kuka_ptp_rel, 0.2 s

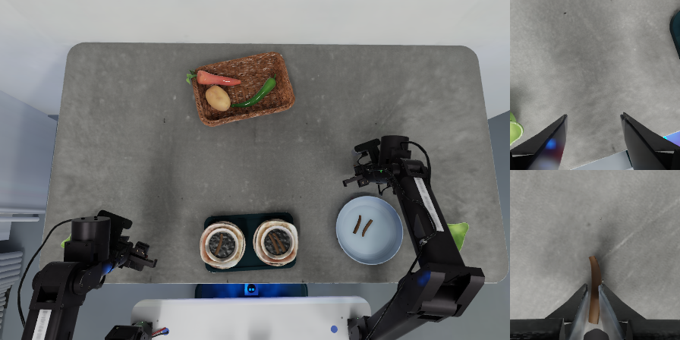R joints -8 122 92 -49 -5 -26, 440 -338 13, 16 6 -98, 33 -94 0, 9. L joints -3 76 67 -70 3 17, 251 280 144, 16 -7 -98, -35 -94 0, 44. Camera 303 -6 853, 18 -1 -98, -1 -100 1

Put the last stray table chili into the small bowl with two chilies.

R: PTP_REL {A1 2.09, A2 -4.41, A3 -1.50, A4 -3.08, A5 0.41, A6 2.04}
R: GRIP(4.8)
L: GRIP(44.6)
